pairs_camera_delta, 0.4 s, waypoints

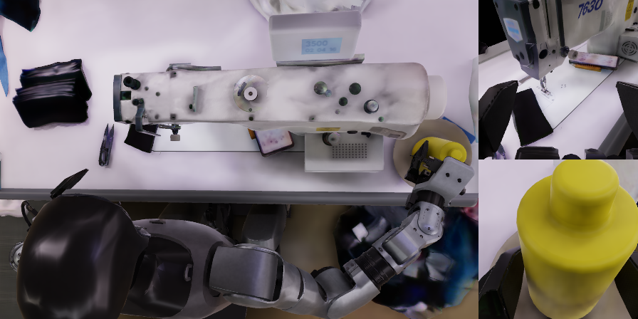R 390 -11 748, 45 -76 46, 88 45 -11, 62. L -259 57 724, 73 -68 4, 69 73 -1, 81. Camera 863, -15 0 -99

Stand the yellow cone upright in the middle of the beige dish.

R: position x=-2 y=+0 z=+3 rotation rx=+0.2 ry=-0.6 rz=-0.8 grip=-41 | L: position x=+0 y=+0 z=+0 rotation rx=+0.0 ry=-0.1 rz=+0.2 grip=+1
